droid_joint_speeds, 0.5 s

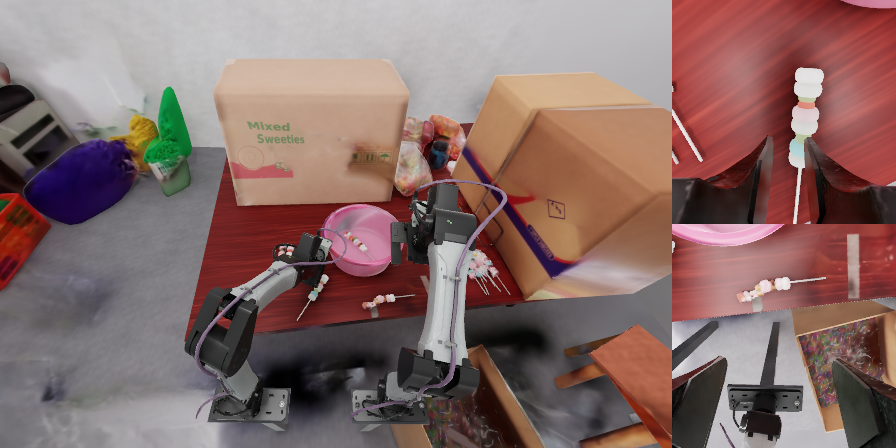R joints -12 87 110 -86 -6 -10, 282 -235 303, 47 1 -88, 0 -100 -2, 87. L joints -23 95 61 -23 0 2, 354 37 72, 51 -22 -83, -42 -91 -1, 26. Camera -104 -23 889, 65 -1 -76, 1 -100 2

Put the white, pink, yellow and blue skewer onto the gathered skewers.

[0.00, 0.00, 0.00, 0.00, 0.00, 0.00, 0.00, -0.04, -0.02, -0.03, 0.01, 0.00, -0.01, 0.72]
